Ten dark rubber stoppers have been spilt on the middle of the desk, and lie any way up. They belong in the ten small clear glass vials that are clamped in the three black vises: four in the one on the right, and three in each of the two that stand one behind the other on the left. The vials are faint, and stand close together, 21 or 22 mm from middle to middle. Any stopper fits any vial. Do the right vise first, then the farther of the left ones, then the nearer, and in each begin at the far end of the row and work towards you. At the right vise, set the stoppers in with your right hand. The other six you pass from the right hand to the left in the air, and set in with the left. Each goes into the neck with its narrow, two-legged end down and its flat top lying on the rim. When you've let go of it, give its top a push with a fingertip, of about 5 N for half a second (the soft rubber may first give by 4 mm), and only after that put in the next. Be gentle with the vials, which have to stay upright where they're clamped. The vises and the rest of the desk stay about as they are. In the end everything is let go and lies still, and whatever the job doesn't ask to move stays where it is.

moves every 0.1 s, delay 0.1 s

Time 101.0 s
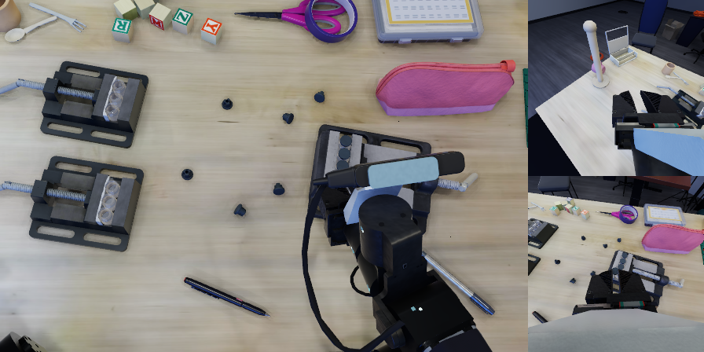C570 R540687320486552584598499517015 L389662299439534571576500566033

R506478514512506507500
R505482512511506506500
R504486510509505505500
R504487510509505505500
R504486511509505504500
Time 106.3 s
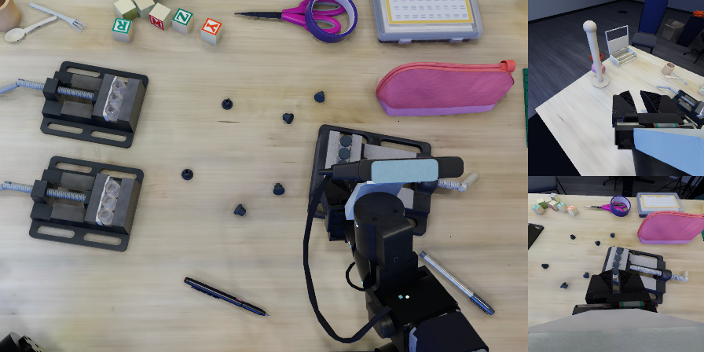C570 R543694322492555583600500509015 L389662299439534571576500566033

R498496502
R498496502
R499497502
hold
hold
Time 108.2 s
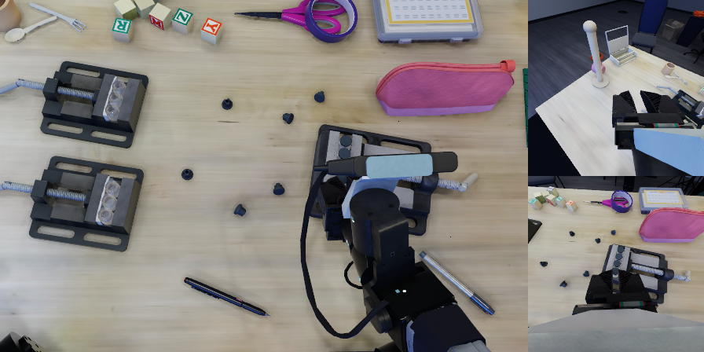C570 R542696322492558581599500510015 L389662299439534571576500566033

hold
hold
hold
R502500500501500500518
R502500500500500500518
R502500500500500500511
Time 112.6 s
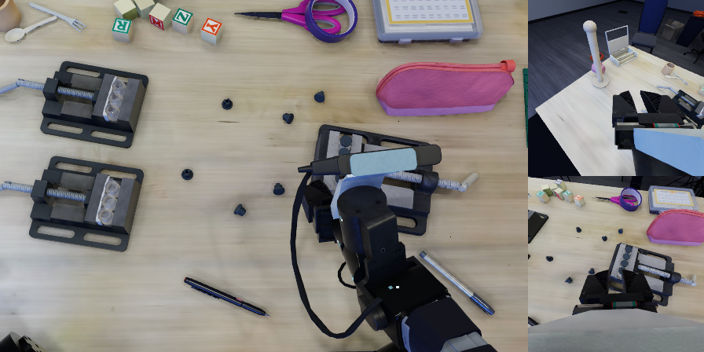C570 R538697321488560579599498516032 L389662299439534571576500566033

R500502497499500500500
R498494502503500502500
R496485507507500504500
R497474509512501506500
R495462510517500508500
R496458507518500509500
R499464502516500508500
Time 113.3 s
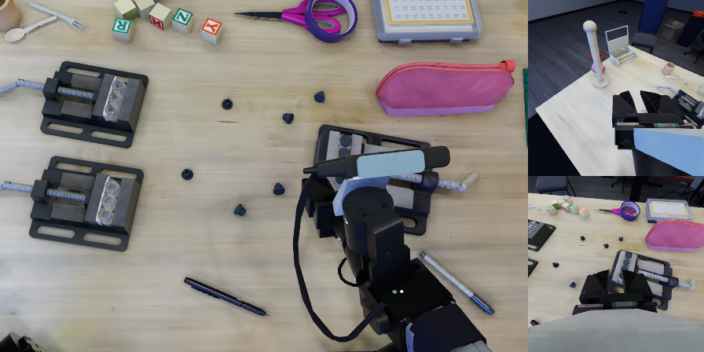C570 R536687324485549586599502516032 L389662299439534571576500566033

R497486496503501503500
R494505492491503498500
R480510494482501496500
R470501498479500496500
R478501499483502497500
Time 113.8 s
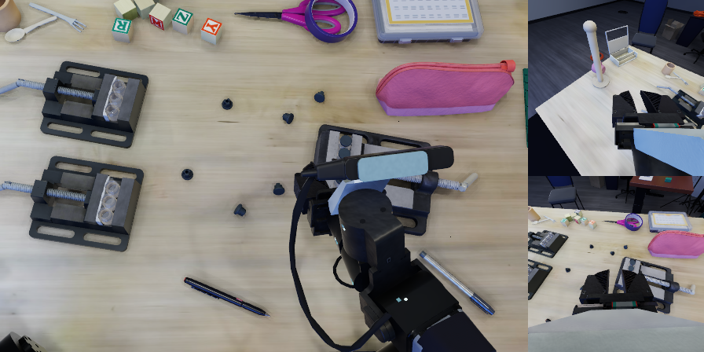C570 R529682323481553583598503520032 L389662299439534571576500566033

R479506496482502496500
R477510494479502495500
R482509495482502495500
R479509495481502495500
R476513492478502494500
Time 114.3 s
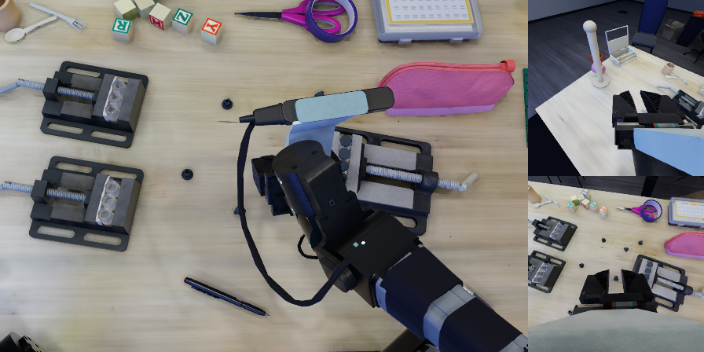C570 R517682324482569570597503522032 L389662299439534571576500566033

R467516493474500493500
R463518492472499493500
R466522488471499493500
R467525485470499493500
R469529482469499492500
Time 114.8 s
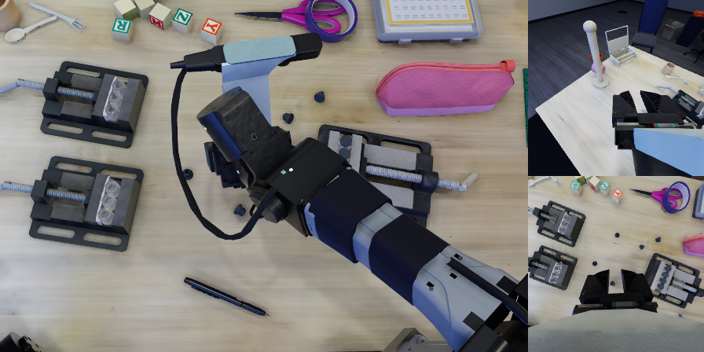C570 R499684328486586549597502525032 L389662299439534571576500566033

R470531481468498492500
R472533482470498492500
R477532483472499492500
R485528481476499493500
R492527481480500493500
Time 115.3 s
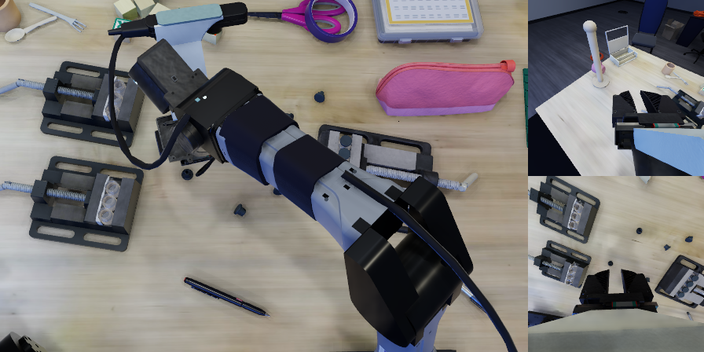C570 R484693331488596524596504528032 L389662299439534571576500566033

R498526481483500494500
R499525483485500494500
R500524484487501494500
R500521486488501494500
R501519486489501495500
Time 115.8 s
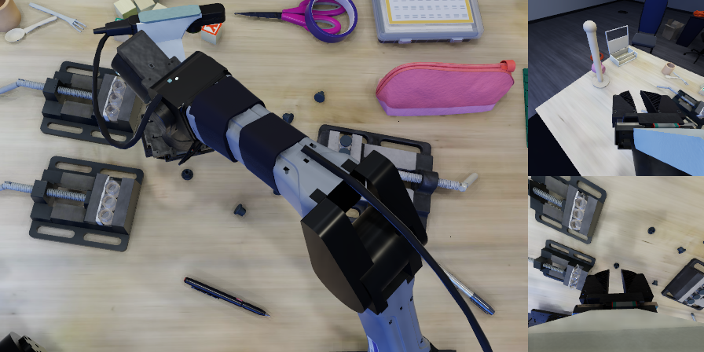C570 R480698330490598515596505529032 L389662299439534571576500566033

R503515485490501495500
R506516484490501495500
R507518484490501494500
R507520485490501494500
R508520486490501494500
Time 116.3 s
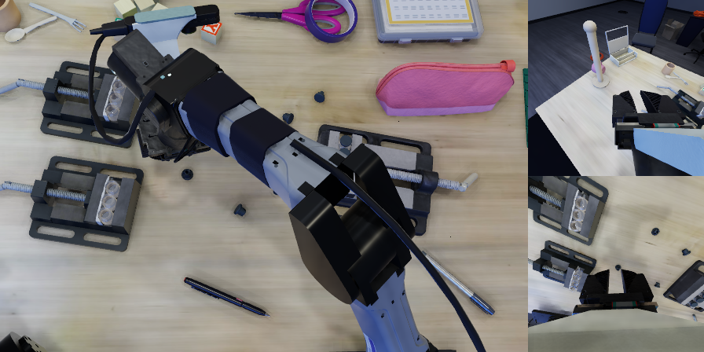C570 R479701331490599513596506529032 L389662299439534571576500566033

R508517485491501494500
R508513486492501495500
R508510486492501495500
R508510486492501495500
R509510486492501495500
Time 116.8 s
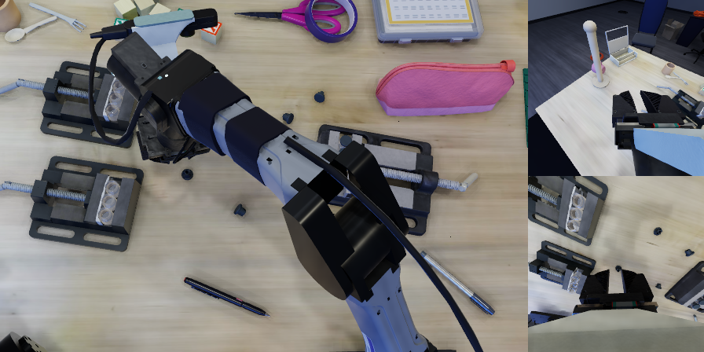C570 R478702331491599511596506529032 L389662299439534571576500566033

R509511486492501495500
R509511487493501495500
R507507490495501496500
R504502494497501498500
R502499497
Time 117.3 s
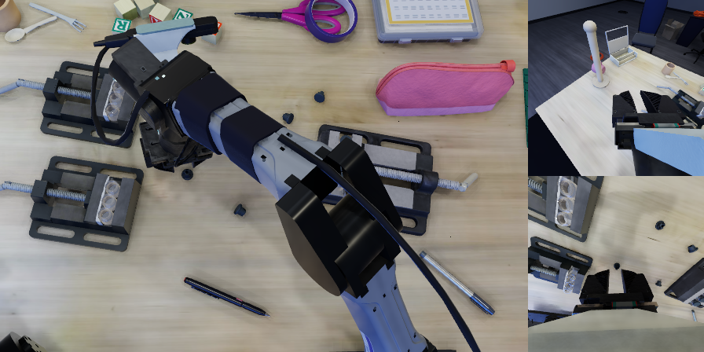C570 R481706327496600505596503528032 L389662299439534571576500566033

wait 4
R500505499500500499500
R502509498499500498500
R502509497
R502512496498499498500
R502514495497499497500
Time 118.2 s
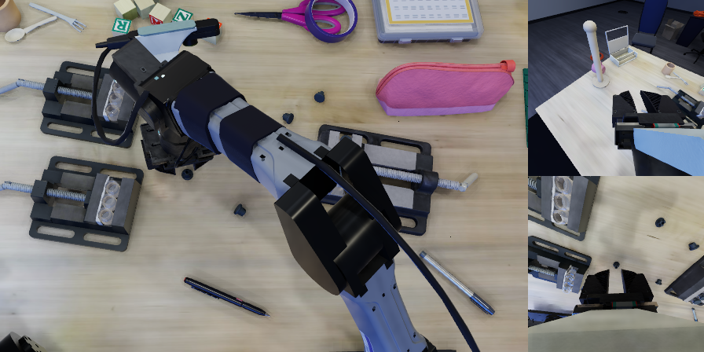C570 R481706327496600504596503527032 L389662299439534571576500566033

R503515494497499497500
R503514495497499497500
R502512495498499498500
R502513496498499497500
R502512496498499498500
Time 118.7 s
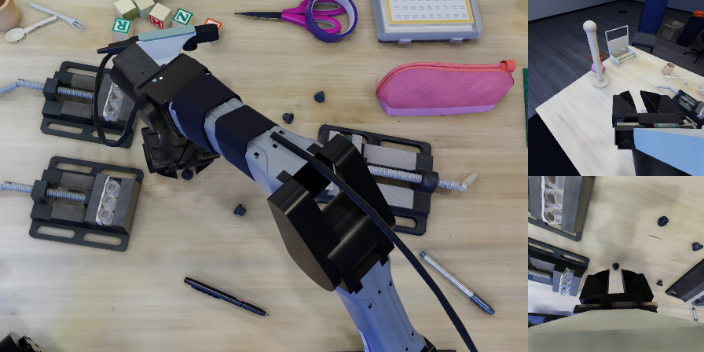C570 R482709326498600502596501527032 L389662299439534571576500566033

R502511496
R501507497
R501505497
R501505497
R501505497
R501505497
R501505498
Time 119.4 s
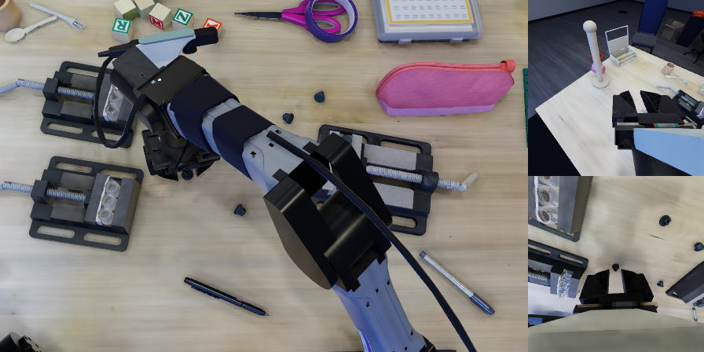C570 R482711326499600501596500527032 L389662299439534571576500566033

R501504499
R500502501
hold
R499500502
R499500502
hold
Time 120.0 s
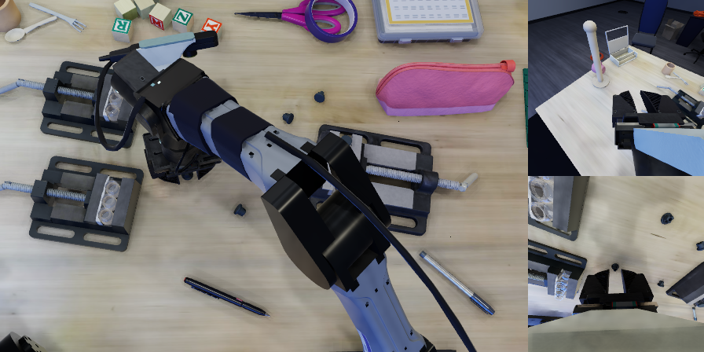C570 R482712325500600500596500528032 L389662299439534571576500566033

hold
hold
hold
R500500500500500500468
R500500500500500500468
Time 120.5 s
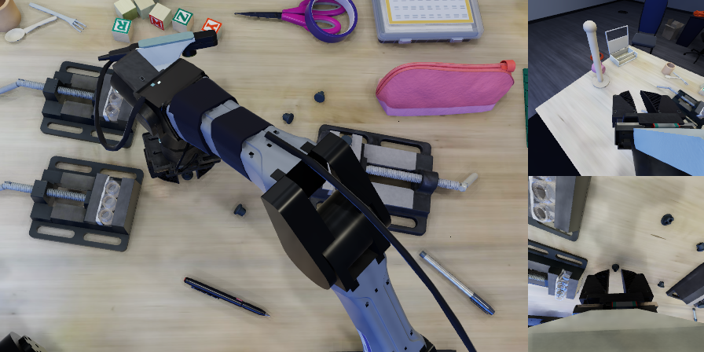C570 R482712325500600500596500528012 L389662299439534571576500566033

R500500500500500500488
R500500500500500500493
R500500500500500500493
R500500500500500500493
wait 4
R493491505504499505493 L507503498497502493500
R486483510508497510493 L515506497494504486500
R489474507511495515493 L524495499494506481500
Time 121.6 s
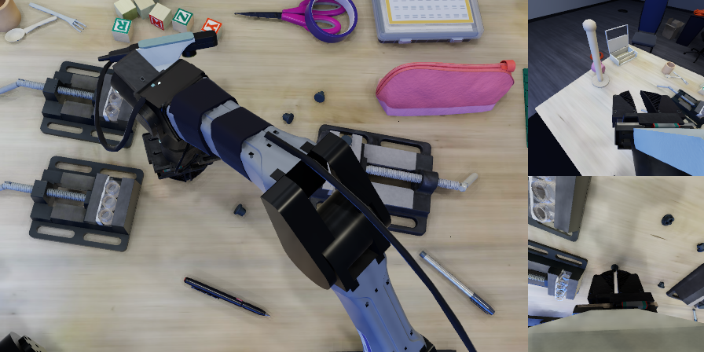C570 R482712325499600501596501529008 L389663298440538571576498565033

R491465505514493520493 L532484502496507478500
R491457503516492524493 L540484504497509475500
R489450505518492527493 L546491505496510473500
R487445511521492529493 L551501505495511472500
R489444513521493529493 L553506505494511471500
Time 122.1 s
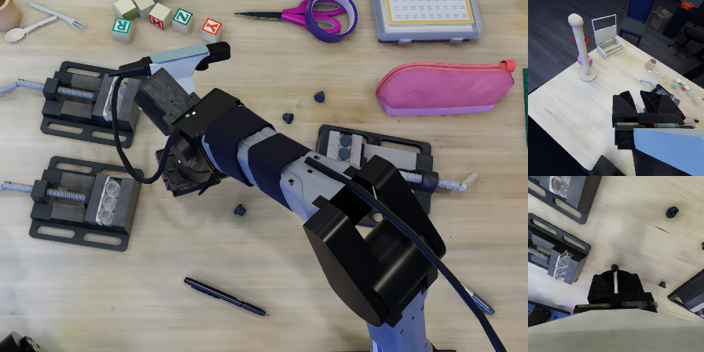C570 R484706320479597510591516539008 L401652301458550576580481557033

R490446513521493529493 L553507504494511471500
R490446511521492529493 L552505504495510471500
R490446509522492529493 L552505504495510471500
R490444509523492529493 L552504504495510472500
R489441509523491529493 L552503504495510472500
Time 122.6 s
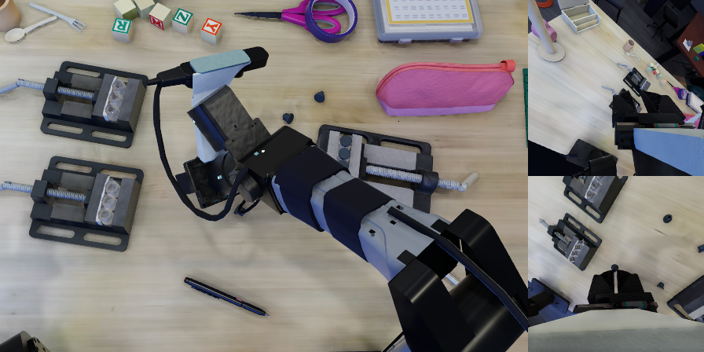C570 R486698317456588520582531548008 L417652305484561578579460547033

R490439509524491530493 L551502504496510472500
R491439507524491530493 L551502504496510472500
R492438504524491530493 L551501504496511472500
R492436504525490530493 L552500504496511472500
R493434503526490530493 L552500504496511472500
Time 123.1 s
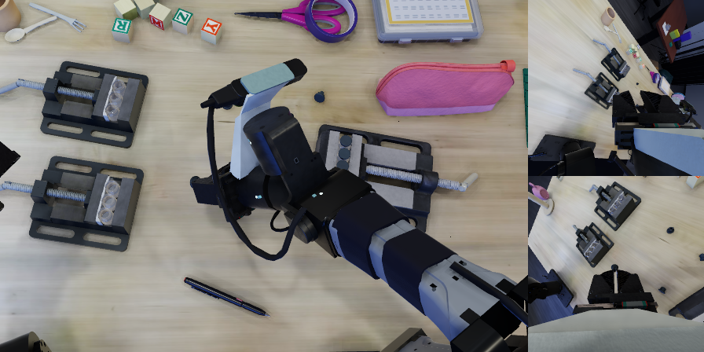C570 R488689314431566528566544560008 L436653308517563576567436537033

R495432502527490530493 L551500505497511473500
R496431499528490530493 L550501507498511473500
R497429497529490530493 L549503508497511473500
R499428495530490530493 L549503508497512473500
R500425493531490531493 L549500508498512473500
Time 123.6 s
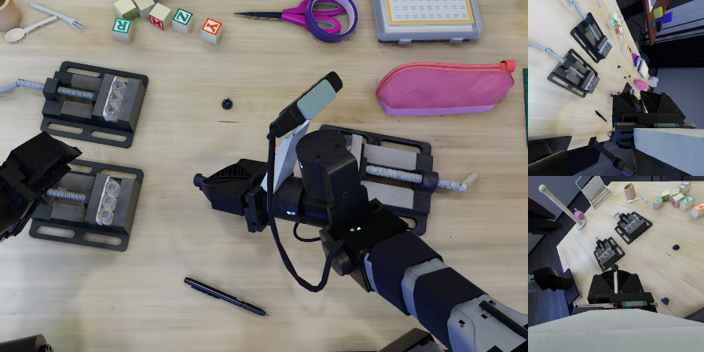C570 R489680312415542531550548572008 L453654310543556571552420531033

R502424492531490531493 L549499507499512473500
R503427490530491529493 L548499506499511473500
R504433489528493527493 L545499506499509475500
R503445491522494521493 L531496505500506481500
R501456493517496516493 L526497502500505485500
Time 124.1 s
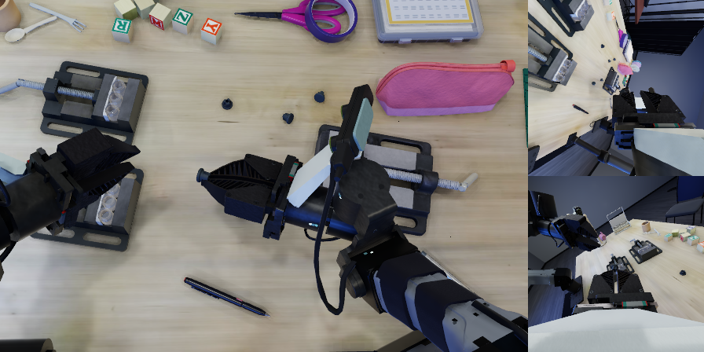C570 R490668309405508529530542585008 L471657312568540561528409529033

R499461495514497513493 L522499499499505488500
R499468495511498511493 L523505496497506490500
R498474495509498510493 L521506495497506492500
R499476495508498509493 L517507496497505493500
R499477496508498508493 L513506496498504495500
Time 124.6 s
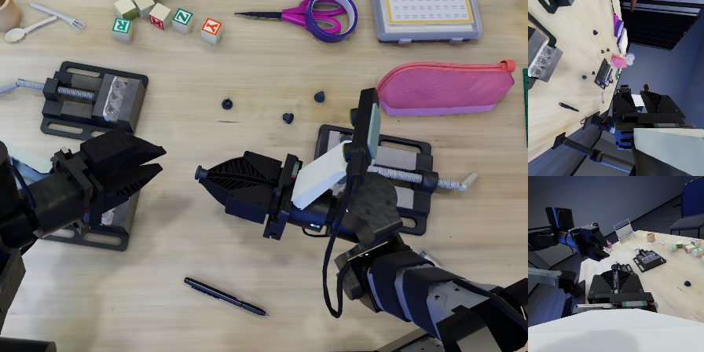C570 R490664309404499528525541588008 L478658312575534557519407530033

R497477495508498507493 L511506496498503496500
R495479495507498506493 L511506495498504497500
R493481495506497506493 L511508494498504497500
R493482497506498505493 L511510494497503497500
R495481499506499505493 L509510495497503498500
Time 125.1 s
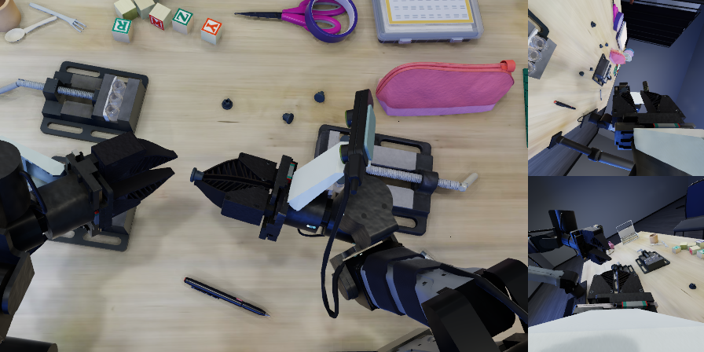C570 R488665308403497526522542588008 L481658310578532554517407532033

R497477499507499506493 L506507497
R499476500507500506493 L503505499
R499476501507500506493 L503505499
R499475501508500506493 L503506499
R499475501508500505493 L503506499
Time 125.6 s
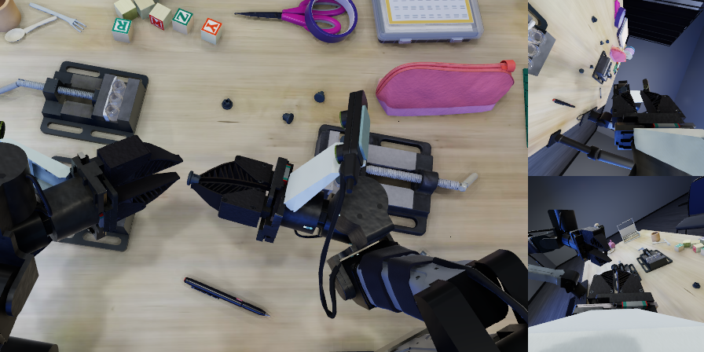C570 R487665308403496525521542588008 L482659310578532553516407532033

R499478501507500505493 L502506499
R499482501506500504493 L501504499
R500486500504500503493
R500491500
R501495500
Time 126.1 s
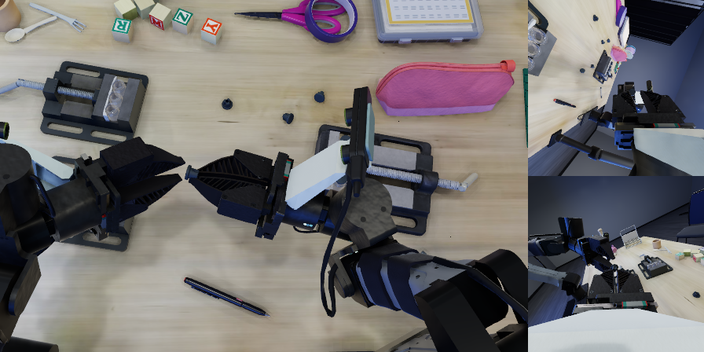C570 R487660308403491524519538591008 L483660310579532553516407533033

R501497500
hold
hold
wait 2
L503500498500501500500
L506500498500502500500
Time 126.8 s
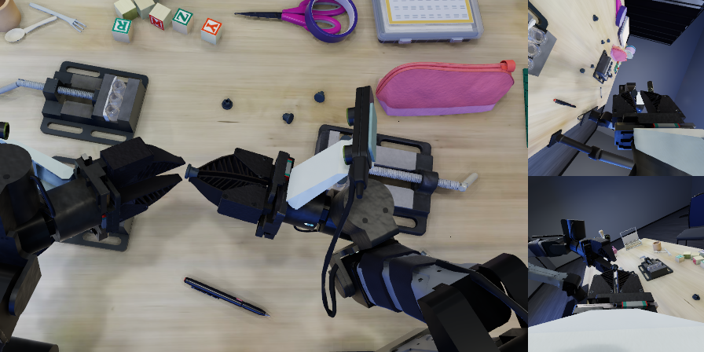C570 R487659308403490524519537591008 L483660310579532552516407533033

R500502501 L506500498
R500502501 L506499500500502500500
R500502501 L506498500500502500500
R500502501 L504498501
R500502501 L504496501500502500500
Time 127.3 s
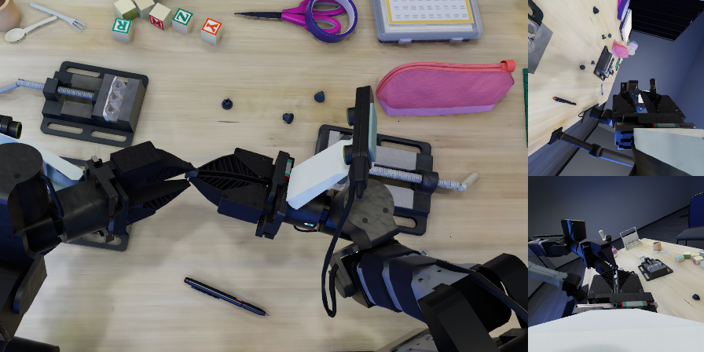C570 R487659308403490524519537591008 L486661308581533548518408534033

R500502501 L505494501
L504494501
L503492501
L501492503
L500492503
